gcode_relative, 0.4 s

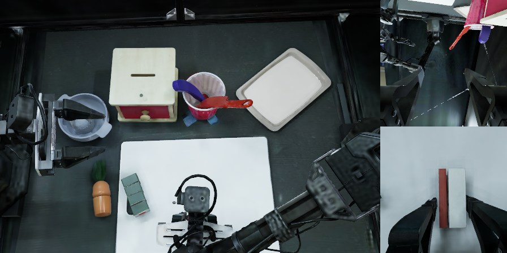R -113 -15 34, 58 -6 -82, -9 -100 0, 32. L 27 162 215, 6 -98 -17, 99 8 -9, 61. Camera -215 -2 866, 35 -1 -94, -4 -100 0

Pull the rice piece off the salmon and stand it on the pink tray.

T1 G91 G1 X1.7 Y-1.3 Z45.8 A-0.1 B-0.2 C0.1 S21.2
